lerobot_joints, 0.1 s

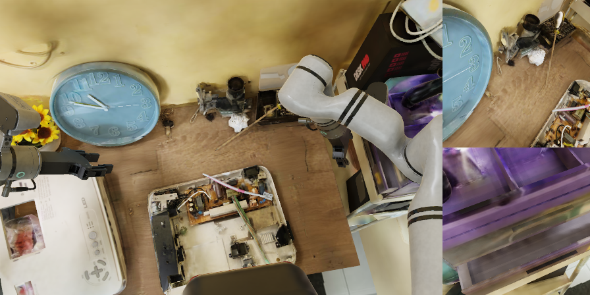R joints 69 83 -130 -64 -115 -111 -27, 356 -317 162, -10 -46 -88, -93 37 -9, 60. L joints -36 -76 72 75 93 106 -156, 375 221 252, 16 -58 -80, -70 -64 32, 43. Camera 109 12 962, 34 -5 -94, -16 -99 0
{"right_j1.pos": 69.5, "right_j2.pos": 83.0, "right_j3.pos": -129.9, "right_j4.pos": -64.0, "right_j5.pos": -115.3, "right_j6.pos": -110.8, "right_j7.pos": -27.0, "right_grip.pos": 93, "left_j1.pos": -36.0, "left_j2.pos": -76.3, "left_j3.pos": 71.6, "left_j4.pos": 75.4, "left_j5.pos": 92.8, "left_j6.pos": 105.7, "left_j7.pos": -156.5, "left_grip.pos": 68}

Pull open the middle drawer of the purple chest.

{"right_j1.pos": 68.0, "right_j2.pos": 82.1, "right_j3.pos": -132.2, "right_j4.pos": -72.1, "right_j5.pos": -115.6, "right_j6.pos": -113.0, "right_j7.pos": -28.5, "right_grip.pos": 96, "left_j1.pos": -36.0, "left_j2.pos": -76.3, "left_j3.pos": 71.6, "left_j4.pos": 75.4, "left_j5.pos": 92.8, "left_j6.pos": 105.7, "left_j7.pos": -156.5, "left_grip.pos": 69}
